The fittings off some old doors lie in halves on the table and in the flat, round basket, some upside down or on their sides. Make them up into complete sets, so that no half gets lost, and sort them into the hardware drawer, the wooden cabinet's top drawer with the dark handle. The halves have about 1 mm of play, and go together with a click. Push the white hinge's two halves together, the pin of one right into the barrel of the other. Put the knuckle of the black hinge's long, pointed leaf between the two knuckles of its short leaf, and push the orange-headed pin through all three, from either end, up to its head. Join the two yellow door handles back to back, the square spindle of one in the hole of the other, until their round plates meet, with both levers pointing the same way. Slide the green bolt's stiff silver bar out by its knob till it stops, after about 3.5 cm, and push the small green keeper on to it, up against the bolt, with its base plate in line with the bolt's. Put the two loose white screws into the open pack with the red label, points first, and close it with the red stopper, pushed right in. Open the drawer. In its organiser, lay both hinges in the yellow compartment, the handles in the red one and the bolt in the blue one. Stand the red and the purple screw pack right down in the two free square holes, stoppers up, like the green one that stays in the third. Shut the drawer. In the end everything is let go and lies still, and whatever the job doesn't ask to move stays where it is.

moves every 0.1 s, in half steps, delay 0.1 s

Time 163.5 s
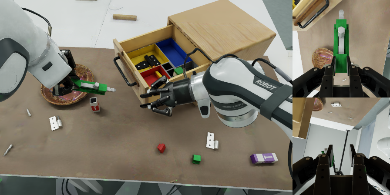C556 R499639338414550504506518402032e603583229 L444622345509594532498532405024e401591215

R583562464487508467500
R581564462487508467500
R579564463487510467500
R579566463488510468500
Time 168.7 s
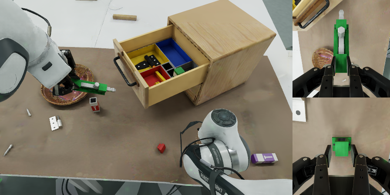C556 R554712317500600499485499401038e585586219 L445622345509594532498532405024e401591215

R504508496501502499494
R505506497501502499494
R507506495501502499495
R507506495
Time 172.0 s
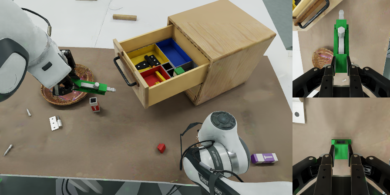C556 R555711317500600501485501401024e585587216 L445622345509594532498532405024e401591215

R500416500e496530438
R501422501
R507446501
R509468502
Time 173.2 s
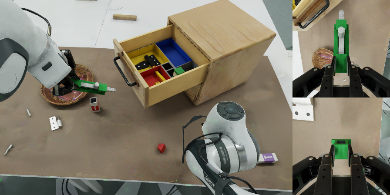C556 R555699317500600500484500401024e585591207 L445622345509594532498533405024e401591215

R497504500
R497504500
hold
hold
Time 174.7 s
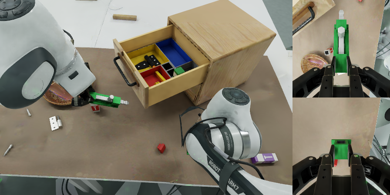C556 R542687319483598495493494400024e587589212 L459631337507598519500519402024e403589219

R400448505487488536490 L585532452466486505490
R400446507487488536490 L585534452466488505490
R401444509487488536490 L584536454466488505490
R427460504489490528490 L559522467473490506490
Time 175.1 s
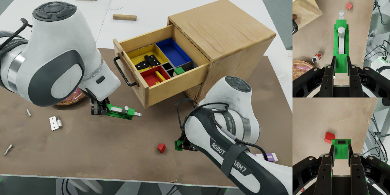C556 R530680321468594490500490401024e589586217 L471637330505600506504506400024e405586225

R438462504490492526490 L552524471476490506490
R448462502492492525490 L545524473476490506490
R451460502493494523490 L544526472478490504490
R455462500493494520490 L539524474479490506490
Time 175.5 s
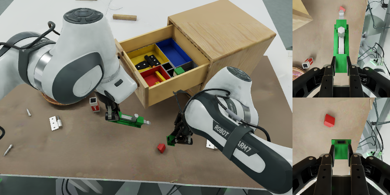C556 R524674323459590487505488401024e590584222 L477642327503600497506497400024e408585231

R457466497494496519490 L534520477482492505490
R463474494494496516490 L529512480483492504490
R467478492494496513490 L524508482486492504490
R471482490494498513490 L520506483486492504490
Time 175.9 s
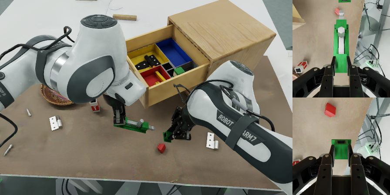C556 R521670325455588485508487401024e591584224 L481646326503600492508492401024e409584234

R471482490495498512490 L517506483486494504490
R472482489495498512490 L517508483486494504490
R472482489495498512490 L517508483486494504490
R474486487494498510490 L515504484489494504490
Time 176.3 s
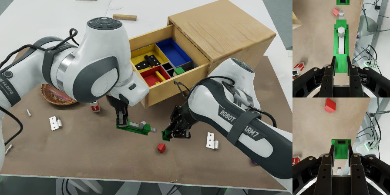C556 R520669325453587484509487401024e591583225 L482649325502599489509489401024e410583236

R477490487495498509490 L513498485489494504490
R478492489496500507490 L509494487492494503490
R478494489496500507490 L509490487492494503490
R479494487496500507490 L508490485492496503490
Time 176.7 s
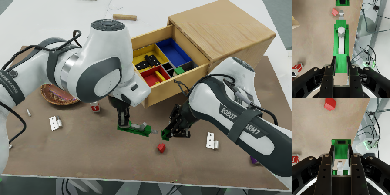C556 R520668325452586484510487401024e591583225 L483650325502599488509488401024e410583237

R481494488496500507490 L508490485492496503490
R485496490496500504490 L508492491495496503490
R491498492 L505496497
R496500496
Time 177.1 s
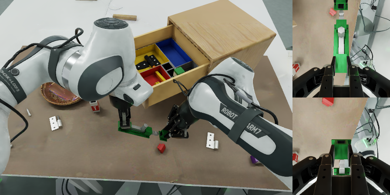C556 R517667324450585482511486402024e592583226 L484649323501599485511485402024e411583238

hold
L496500502
L496500502
hold
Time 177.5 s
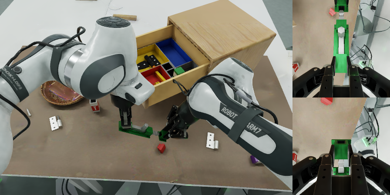C556 R517667324449584482511485402024e592583226 L484649323500599485512485402024e411583239

hold
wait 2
R499498499
R497498500
R493496499
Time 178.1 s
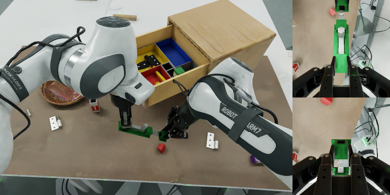C556 R517667324449584482510485402024e592583226 L484649323500599485512485402024e411583239

R490494499500502497490
R486492498
R484492500
R483492501
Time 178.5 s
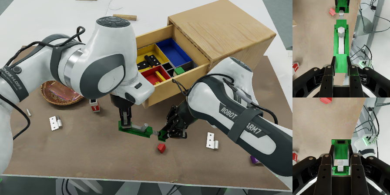C556 R516666323449584482509484402024e592583226 L484649323500599485512485402024e411583239

R483492501
R480492501
R477490501
R475488502
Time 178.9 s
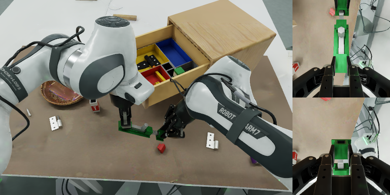C556 R514665323450584482509484402024e592583226 L484648323501599485512485402024e411583239

R472486502 L499504501
R470484500 L499504501
R472486502 L499504501
R475488502 L499504501
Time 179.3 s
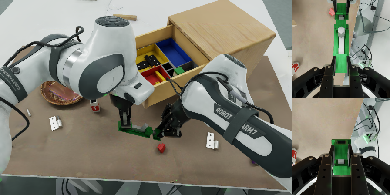C556 R511663323450585482509484402024e591583227 L484648323501599485511485402024e411583238

R477488501 L499504501
R480488501
R483490501
R486492501
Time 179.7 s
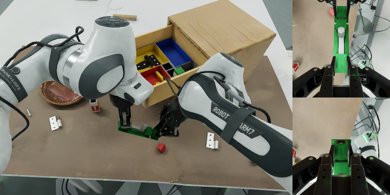C556 R509663323450585482509484402024e591583228 L484648323500599485511485402024e411583238

R489492501
R490492502
R490492502
R493494502
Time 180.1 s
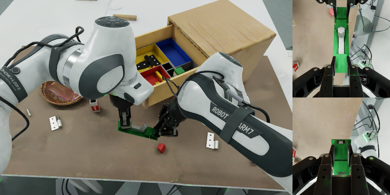C556 R508662323450585482509484402024e591583228 L484648323500599485511485402024e411583238

R496496502
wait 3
R499498501
R499498501
R499498501
R500498503
R500498503
R500498503
R499498501
R499498501503500500514
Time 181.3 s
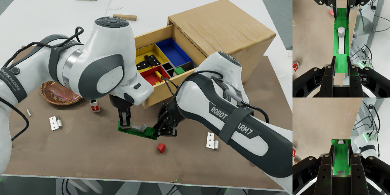C556 R508662323450585482509484402024e591583228 L483648323501599485511485402024e411583238

R499498501501500501512
R499498501501500501512
hold
R508512497 L501494496
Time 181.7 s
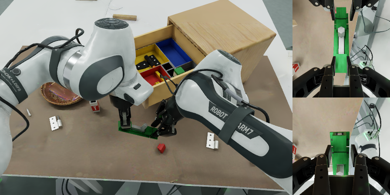C556 R506660324450585483510486401036e590583228 L483650324501599485512485402024e411583238

R511516496 L503492497
R511516496 L503492497
R508514497 L500492497
R507508498 L500490497
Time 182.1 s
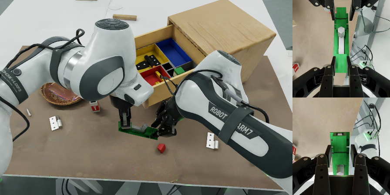C556 R507662323450585482509485402036e590583228 L484650324501599485511485402024e411583238

R504504501 L499492499
R503500503 L499494499
R510484504 L497496497
R516472506 L496498496
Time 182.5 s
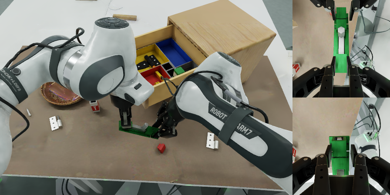C556 R508662324450585482509484402036e591583228 L484649324501599486511486402024e411583238

R529446510 L497500497
R539426510500498497500
R543432514499498492500 L490480496500498500490
R545450521499498486500 L481460494500496500490
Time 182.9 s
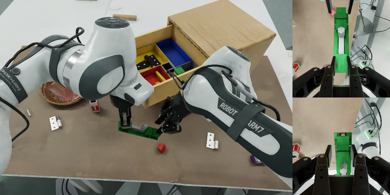C556 R512655326448584484508486401036e591583226 L484648323501599485511485402024e411583238

R544486520498502485515 L473434492503492500490
R541512517496502483515 L465416491506488500490
R543530514495504482514 L460406488507486501490
R535528509495502485500 L467426492506488500490
